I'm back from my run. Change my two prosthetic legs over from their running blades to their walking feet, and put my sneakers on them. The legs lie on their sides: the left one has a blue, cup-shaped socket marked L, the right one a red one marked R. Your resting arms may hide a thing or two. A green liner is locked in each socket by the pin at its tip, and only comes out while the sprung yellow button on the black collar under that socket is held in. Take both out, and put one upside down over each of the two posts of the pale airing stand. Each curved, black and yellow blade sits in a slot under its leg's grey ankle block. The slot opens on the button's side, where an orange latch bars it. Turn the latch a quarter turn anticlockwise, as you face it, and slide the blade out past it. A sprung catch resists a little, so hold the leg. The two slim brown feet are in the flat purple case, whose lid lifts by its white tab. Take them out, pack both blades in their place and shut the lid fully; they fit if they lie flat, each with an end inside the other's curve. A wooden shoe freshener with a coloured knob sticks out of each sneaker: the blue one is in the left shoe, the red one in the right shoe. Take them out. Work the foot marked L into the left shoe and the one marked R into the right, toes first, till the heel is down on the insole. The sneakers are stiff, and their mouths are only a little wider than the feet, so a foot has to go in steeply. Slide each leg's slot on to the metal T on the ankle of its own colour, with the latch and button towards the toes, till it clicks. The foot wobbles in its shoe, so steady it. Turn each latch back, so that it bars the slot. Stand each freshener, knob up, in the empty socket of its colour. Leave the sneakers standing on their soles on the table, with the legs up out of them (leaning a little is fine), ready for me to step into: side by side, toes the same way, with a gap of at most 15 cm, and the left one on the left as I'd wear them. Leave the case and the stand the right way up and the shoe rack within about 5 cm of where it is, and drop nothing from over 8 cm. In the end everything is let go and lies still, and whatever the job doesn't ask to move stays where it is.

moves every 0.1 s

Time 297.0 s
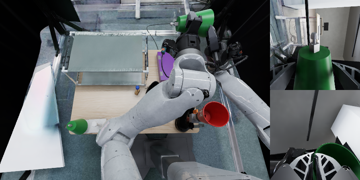C571 R560582329445422531519524595005e631620240 L546587341517517597502401517063e481624244

L500500499500500500489
L500500499500500500489
L501500499500500500494
L501500499500500500494
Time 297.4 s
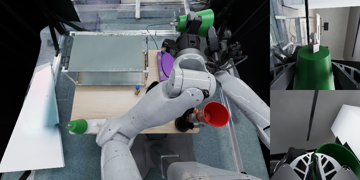C571 R560582329445422531519524595005e631620240 L546587341517517597502401517062e481624244

L501500500500500500494
L501500500500500500504
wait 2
R500500500500500500518
R500500500500500500518
R500500500500500500512
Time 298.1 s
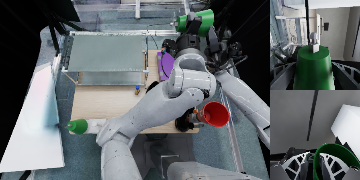C571 R560582329445422531519524595021e632619240 L546588341517517597502401517062e481624243

hold
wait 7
R509505499500500497500 L486505497499499502500
R519511497500500495500 L471510496498497503500
R525515497500501494500 L462512496498496504500
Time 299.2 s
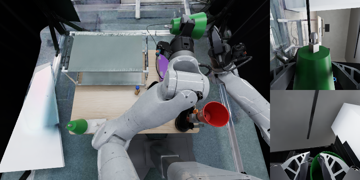C571 R565584329442424530520523595021e635618238 L539590340514519597504402518062e477624241

R515511499499501496500 L476507497499497502500
R502517497499500493500 L477507497500497502500e491505483
R493524492500500489500 L470511495500497504500e486505477
R491530490499500487500 L463514495500497504500
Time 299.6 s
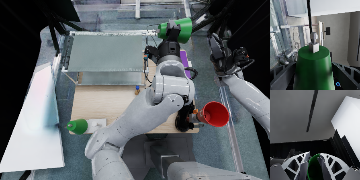C571 R566592327434432531524520595021e639617236 L529594338510520598508402519062e471625234

R494519493499500492500 L476508497500498502500
R496519493499499493528e503501494 L476508497501497503500
R495526491500498490528e505500493 L471511495502498504500
R496530490500499488515 L465515494501497505500
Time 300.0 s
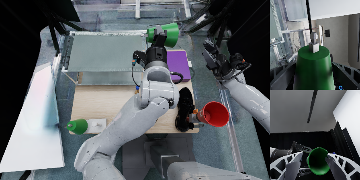C571 R563601323425441530525517595048e641616234 L518598337506518598512402517062e463624226

R497520494499500492500 L476510496500498504500
R498520493499498492500 L477510496500498504500e492500479
R497526489500497489500 L470511494502497504500e489499472
R498531490500497487500 L464515493501497505500
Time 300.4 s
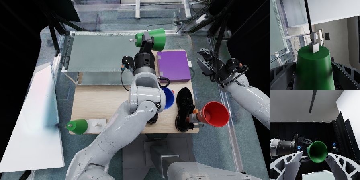C571 R562611320417453528525514596049e644615232 L507603335502517599516403516062e458623216

R499520494499498492500 L477510495500498504500
R500519494499498492500 L477510494501497504500
R500526490500497489500 L472512492502497505500
R500530489500496488500e503500496 L466517491501497506500
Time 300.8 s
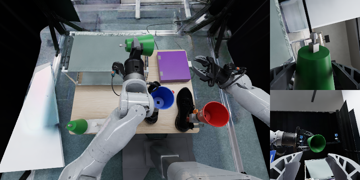C571 R561620316410465525523510597049e646613232 L497607333498514599522404515062e453620207

R500519494500498493500e500502497 L478510494500498504500
R502518495500498494500 L477512493500497505500e497496481
R501526491500496490500 L472513490501497507500e496494475
R502531490500496488500 L466518488500496507500
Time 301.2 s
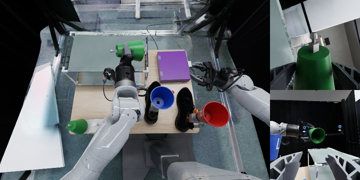C571 R561629313405476521519507598049e647613231 L487611330493513599529405514062e450617199

R502519494500497492500 L477512492499497505500
R502520494500497493500 L478512491499497505500
R502527492500496490500 L473513488500496507500
R503531491500495488500 L468517485500495508500
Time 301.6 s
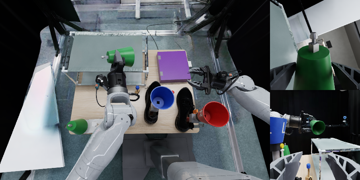C571 R562639310402489515515505599049e647612232 L477616325487511598536408515062e448613191

R503518495500497493500 L479512490499497505500
R503519496500497493500 L480512489498497506500
R502527492501495490500 L475512485499496509500e500492481
R502530492501495488500 L471517481498495509500e502491478
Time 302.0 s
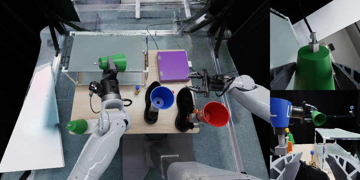C571 R563649307400502509509502600049e647611234 L468621320481511598544412518062e447609184

R501518495500497493500e496503500 L481512487498496505500
R501519496500497493500e495505501 L482511486497496506500
R501528494500496490500 L478512480497495509500
R501532493500495489500 L475515476496495511500
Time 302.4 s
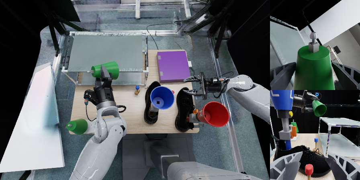C571 R564659304401515504504501600049e646612235 L459626313473512596552418525062e447605178

R501533493501494488500 L477516475495494511500
R500535493501494487500 L479515473494494512500
R500530495501495489500 L484513476494495510500
R500515498500498495500 L486511475494495510500e506492483
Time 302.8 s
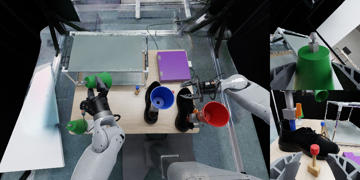C571 R564672302405530497496499600049e643612238 L451632303463513592562430535062e447600172

R500504500 L486511471493495512500e508492481
L490510477494495508500
L492508476493495508500
L492508470491495511500
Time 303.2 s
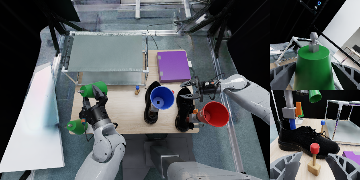C571 R564672302405531497496499600049e643612238 L446635292454515587569444546062e449597166

L495508478493496508500
L497507478493496508500e510497487
L497508470491495511500
L498508478493496506500
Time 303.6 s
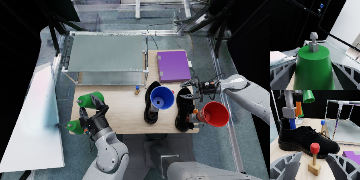C571 R564672302405531497496499600049e643612238 L444638282446518582572460556062e453595161

L500507478492497506500
L500504471490496511500
L501506478493497507500
L503505481493497505500e512499489
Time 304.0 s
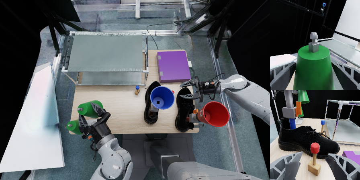C571 R564672302405531497496499600049e643612238 L444639273440519578574475563062e456593156

L502504478492496508500e515498487
L502505478492496507500
L501504488495498503500
L501502490497499502500
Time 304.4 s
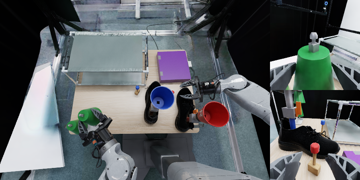C571 R564672302405531497496499600049e643612238 L444641267435520573572487568062e460592153

L501501489496499504500
L501503488495498504500
L501502491497499503500
L501502493497499502500
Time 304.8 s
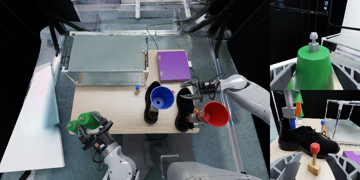C571 R564672302405531497496499600049e643612238 L444641263433520571572494569062e461591151

L501502493497499502500e507499495
L501501494e507499495
L501501494498499501500
L500501494498499502500
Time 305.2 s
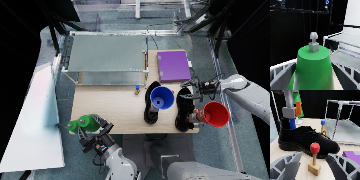C571 R564672302405531497496499600049e643612238 L445641260431520570571498570062e463591150

L501501496
L500501497
L499501498
hold
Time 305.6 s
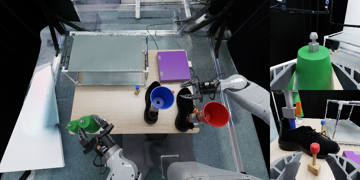C571 R564672302405531497496499600049e643612238 L445642260431520569571499571062e464592150

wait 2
R489504499 L499515500
R478508499500500502500 L499530501
R478508497 L501530501
R482507497 L501530501
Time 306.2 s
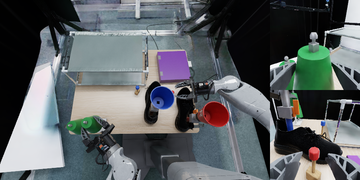C571 R557674302404529497497499600049e639615239 L444651260431520569571499571062e465597151

R483506498 L501532501
R484506497 L501530500e512517504
R492504498 L501524501e512514503
R499502499 L500520500
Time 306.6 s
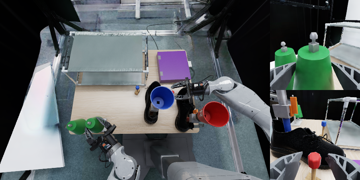C571 R552676302404529497497499600049e637616240 L444662260431520569571499571062e469603153

L500517501
L501514501
L501509500
L501507500
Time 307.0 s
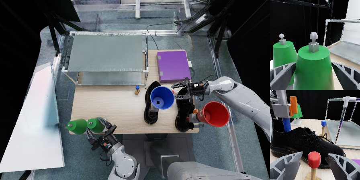C571 R552676302404529497497499600049e637616240 L444667260431520569570499571062e470606155

L501507501
L501507501
L501506501
L501506500
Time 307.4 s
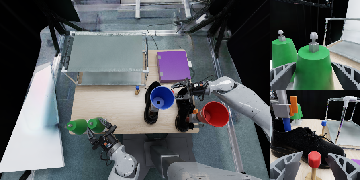C571 R552676302404529497497499600049e637616240 L444669260431520569570499571062e470607155

L502506500
L502506500
R500500499500500500460 L501503501500500499516
R500500499500500500460 L501501501500500499516
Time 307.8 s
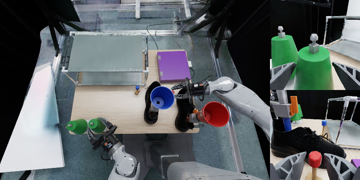C571 R552676301404529497496499600028e637616240 L444671259431521569570499571071e471608156

R500500500500500500465 L501500501500500500510
R500499501500500500479
R500499501500500500479
R500499501500500500479
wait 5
R501477500 L514486487
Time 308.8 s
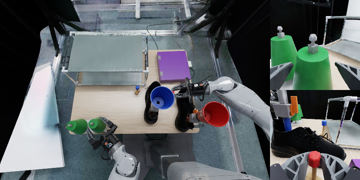C571 R552675301404529497496500600022e638615240 L445670259431520569570499571076e471607155

R501455500501500500490 L527471475
R506452502505500501490 L530478484497505498500
R509460502506500501490 L525489500495509498500
R511465502505500500490 L523490507496511499500
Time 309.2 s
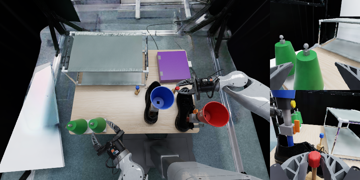C571 R555658302404529498497495600022e647609237 L456663255436524573576501565076e471599150

R506479501503500500490 L514494505498507499500
R507478502504500500490 L510499509497507499500
R509471501505500500490 L513501515495510499500e490495503
R512464503507501500490e514489489 L515499519495512499500e488495504
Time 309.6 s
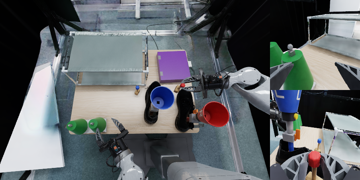C571 R558647303404529500497489599022e652605234 L462663259447530579584504555076e467597150

R507478501504501500490e508496492 L507498511498507500500
R505479498503500500490 L507498512498507500494
R506472497503500500490 L512501516496510499494
R508464499505500501490 L513499520496512499489
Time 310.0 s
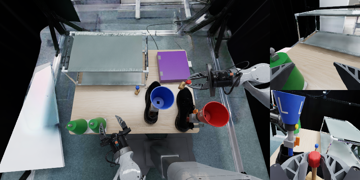C571 R561636302404529502497484599022e656601231 L466664264457535583590506543070e462596153

R505478500503500500490 L507497513498507500489
R503478498502500500490 L508497513498507500489
R503469495502499501490 L512500516496510499489
R504463496503499501490 L514498520496512499490
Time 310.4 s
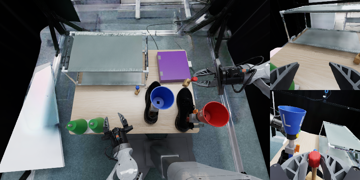C571 R562625301404528502497481598022e659597230 L471665270469541586595507531053e457595156

R503478498 L508497513499507500495
R501478495 L508497513499507500500e494501505
R500470491500499501490 L512501516496510499500
R501463491502499502490e506493494 L512498520496511499500
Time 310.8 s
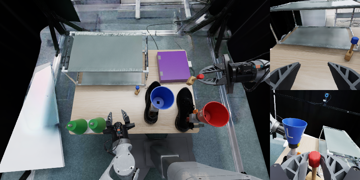C571 R563613299404527502496480598022e662593228 L475666275480546586598507519050e453595160

R501479494e502498495 L508496514498507500500
R499480491500499502490 L508496514499507500500
R497473487498498502490 L513500516496510499500
R497467486498497501490 L513498520496512500500
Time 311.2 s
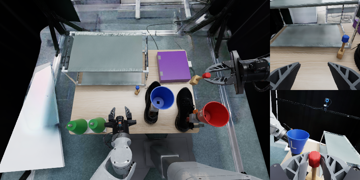C571 R562603294403524499495482598022e664590226 L480666280491551585600507506050e449595165

R499480491 L508496514499507500500
R498480489500498501490 L508497514498507500500
R497475482497497502490 L513501516496510499500
R496470479497496501490 L513497521497512499500
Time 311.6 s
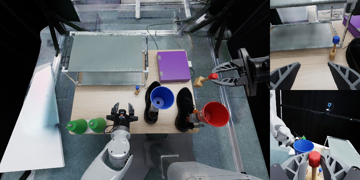C571 R561593288403522495492486599022e665587226 L485667286503556583600506492050e445596171

R498482488 L507498513498507500500
R499484485499496500490 L506498513498507501500e496504510
R499481476496494500490 L512501515496510499500e494505515
R498477472495493500490 L512499520496511499500
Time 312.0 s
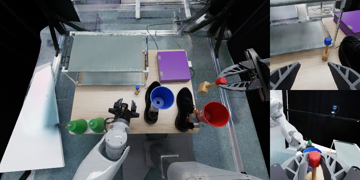C571 R560585280403521487485491598022e666584225 L489667291514560578598504479050e442597177

R505485470496491497490e502496497 L513499522496512500500
R510493470497490495490 L514500521496512500500
R510496475497491496490 L512500518496511500500
R506498485498495498490 L506499512498506500500
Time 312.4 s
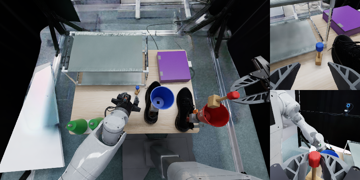C571 R563582269407525473472497596022e667582224 L495668298526565572593502465050e439599187

R507502490500496497490 L505499510499505500500
R509506490500495496490 L508501508497506499500
R509505492500496496490 L506500509498505500500
R508505494500497497490 L504499508499504500500
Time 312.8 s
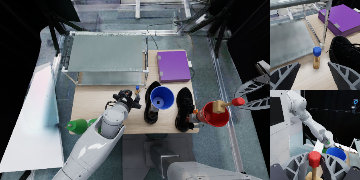C571 R566584265410529467465499594022e668581223 L497668301531567568591500458050e438600192

R506504495500498498490 L504500505499504500500
R505503496500498498490 L503500504499503500500
R504503496 L503500503499503500500
R504503497500499499490e502492497 L502500503499503500500
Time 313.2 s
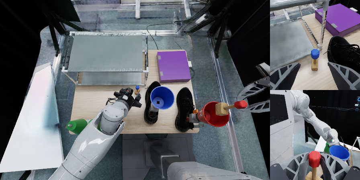C571 R568585263412531465463500593022e668580222 L499668303534568565589499454050e438601194

R504503496500498499490 L502500504
R504503496500498498490 L502500504499502500500
R503502498 L503500502
R501501499
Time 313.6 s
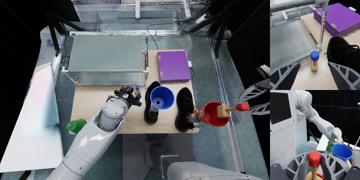C571 R570585262413532463461501592022e668578222 L499668304535569564588499452050e438602196

hold
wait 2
R500516499 L504507506
R501531499501500499490 L507514513498500500500
R501536498 L509516515
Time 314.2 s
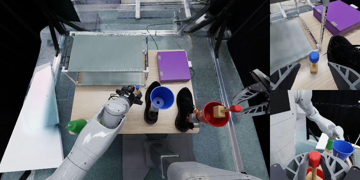C571 R570593262413534464461499592022e669578221 L501672307535570562588498452050e441606199

R501532498 L507511514
R500527499 L506510510
R500522500 L504508508
R500518499 L504506506
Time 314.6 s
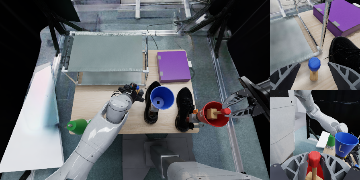C571 R570603262413534464461500592022e669579220 L503676311535570562588498452050e444610202

R500514499 L502505504
R500511500 L501503502
R499509500
R499508500
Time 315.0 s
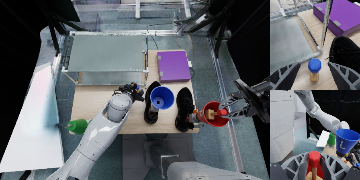C571 R570607262413534464461500592022e668580219 L504677312535570562588498452050e444611203

R500507500
R500507500
R500506500
R499506500
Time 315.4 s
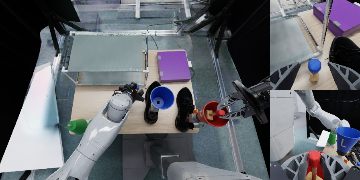C571 R570610262413534463461500592022e668581219 L504677312535570562588498452050e444611203

R499505501
R500503500500500500521e501495501 L500500500500500501460
R500502500500500500521e501494500 L500500500500500501460
R501500501501500500516 L501499500500500500464
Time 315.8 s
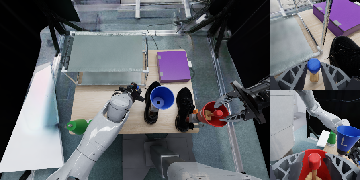C571 R570611262413534463461500592040e668580220 L504677312535570562588499452021e444611203

L501499500500500500480
L501499500500500500480
L501499500500500500480
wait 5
R509494504 L500485499500502500490
R518487508 L501470499499503500490
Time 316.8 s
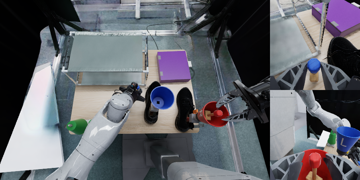C571 R572609262413533463461500592041e669579219 L504674311536571561587498451021e443610203

R523483511 L499461501500503501490
R514489508 L499474501
R519486510 L500476497498509500490
R529478512 L502474490494516500490
